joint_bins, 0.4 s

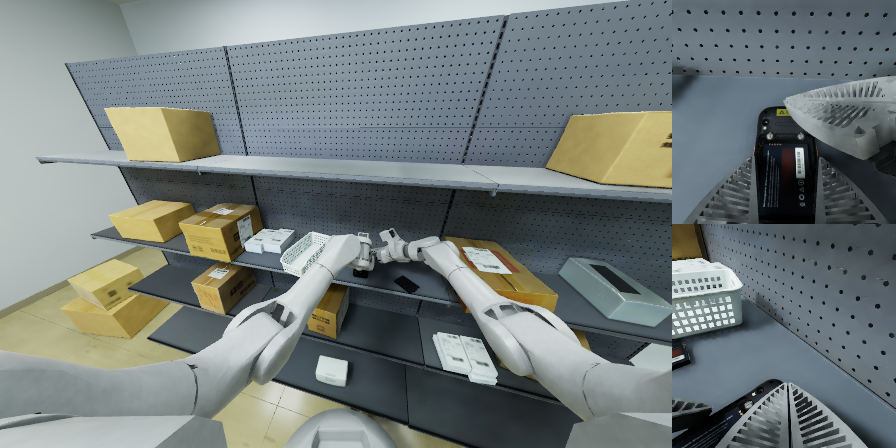R joints -37 -19 -16 -64 5 -29 40, 644 -122 43, 66 54 -53, 63 -77 1, 0. L joints 36 -9 32 -74 -40 56 40, 574 -96 35, 69 -16 -70, -22 -97 0, 56. Base. Camera -106 26 592, 89 0 -46, 0 -100 0

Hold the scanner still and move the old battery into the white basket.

128 128 128 128 128 130 128 0 128 128 128 128 127 127 128 73 128 128 128
